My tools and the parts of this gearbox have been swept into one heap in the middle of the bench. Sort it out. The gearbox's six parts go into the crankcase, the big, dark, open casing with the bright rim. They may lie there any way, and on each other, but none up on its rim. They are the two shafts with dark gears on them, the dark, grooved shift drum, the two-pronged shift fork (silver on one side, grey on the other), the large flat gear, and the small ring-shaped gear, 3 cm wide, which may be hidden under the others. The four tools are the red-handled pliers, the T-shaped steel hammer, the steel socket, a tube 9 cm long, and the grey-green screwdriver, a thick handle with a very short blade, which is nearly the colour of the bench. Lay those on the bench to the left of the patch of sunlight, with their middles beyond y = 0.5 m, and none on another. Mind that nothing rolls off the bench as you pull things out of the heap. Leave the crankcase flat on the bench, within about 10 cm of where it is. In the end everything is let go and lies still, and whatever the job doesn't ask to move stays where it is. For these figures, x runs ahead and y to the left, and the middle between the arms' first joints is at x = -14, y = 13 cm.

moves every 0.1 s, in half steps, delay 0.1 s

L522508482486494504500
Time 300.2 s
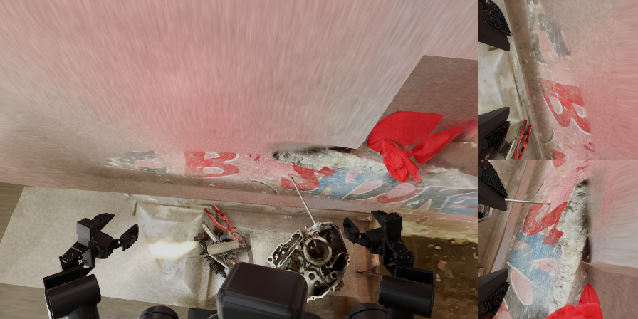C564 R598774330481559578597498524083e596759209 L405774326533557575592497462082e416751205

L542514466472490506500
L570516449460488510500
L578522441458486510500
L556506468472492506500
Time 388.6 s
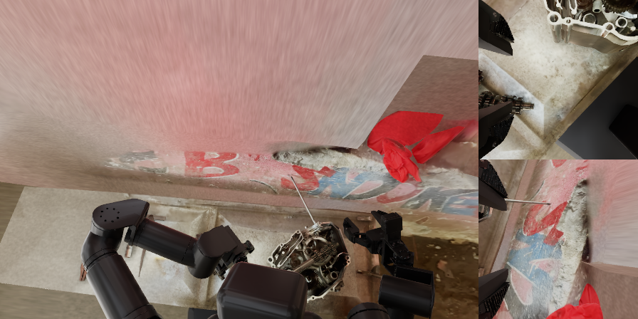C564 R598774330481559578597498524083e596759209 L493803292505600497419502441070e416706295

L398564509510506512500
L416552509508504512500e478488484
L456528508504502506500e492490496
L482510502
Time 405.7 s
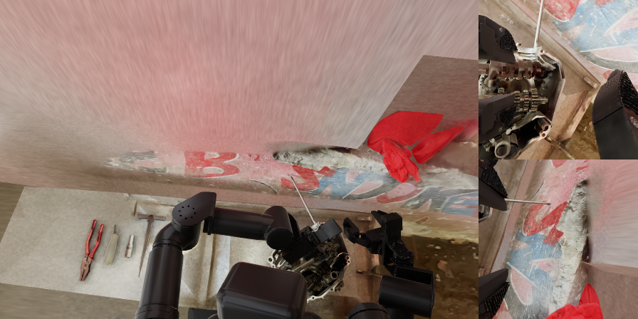C564 R598774330481559578597498524083e596759209 L570801309543587525551500414047e464721302

hold
hold
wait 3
L474468488498498502500
L450436474496498504500
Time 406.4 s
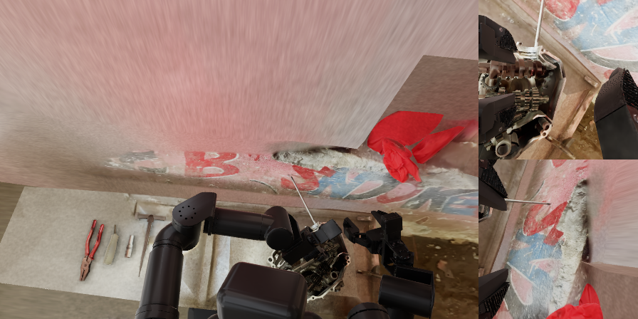C564 R598774330481559578597498524083e596759209 L569801308543587525551500414047e463721302

L416424461484492512506
L392430453474486520506
L382438449470486522509
L384440449470486522506
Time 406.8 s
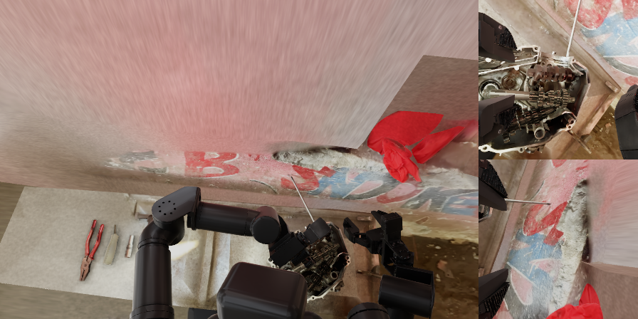C564 R598774330481559578597498524083e596759209 L551788299531594515557494418052e452716304

L402452459474488520507
L424460469480490514505
L460478486490494508500e474460504
L488490498e492470504
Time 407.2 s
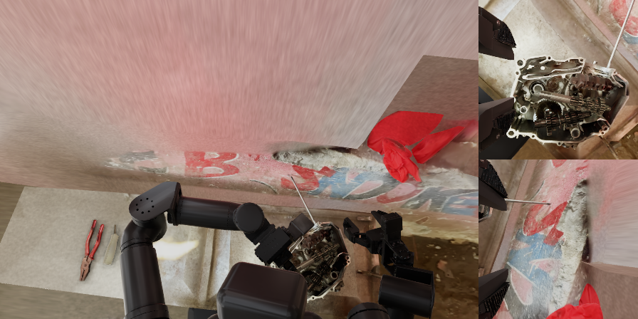C564 R598774330481559578597498524083e596759209 L533780291518598500564489424059e442710304

hold
hold
hold
hold
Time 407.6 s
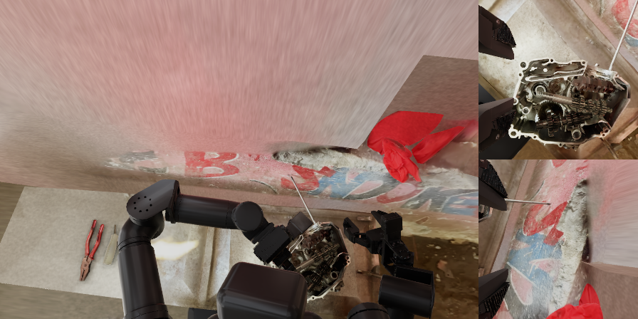C564 R598774330481559578597498524083e596759209 L532779291517599500565489425060e442707305

hold
hold
hold
hold
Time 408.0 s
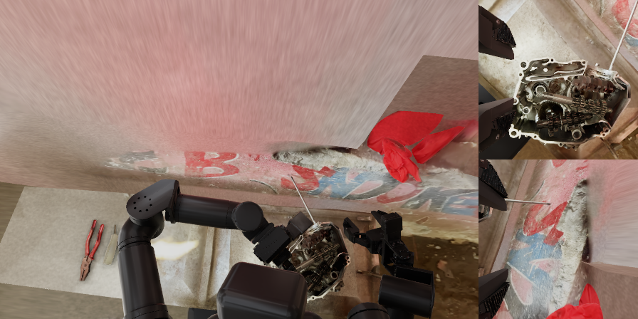C564 R598774330481559578597498524083e596759209 L532779291517599500565489425060e442706305

hold
hold
hold
hold
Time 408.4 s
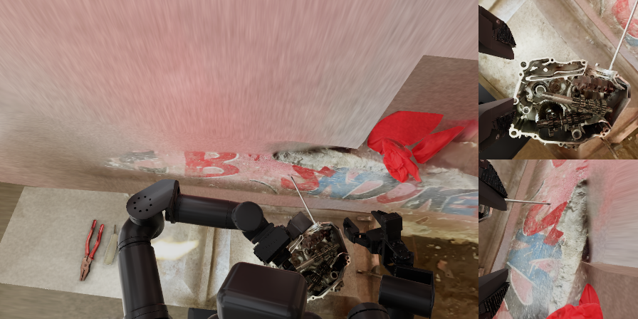C564 R598774330481559578597498524083e596759209 L532779291517599500565489425060e442706305

hold
hold
hold
hold
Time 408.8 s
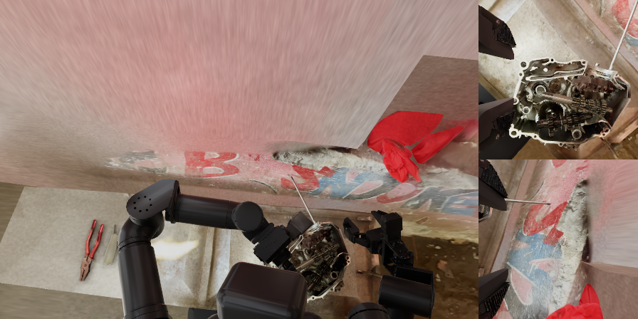C564 R598774330481559578597498524083e596759209 L532779291517599500565489425060e442706305

done
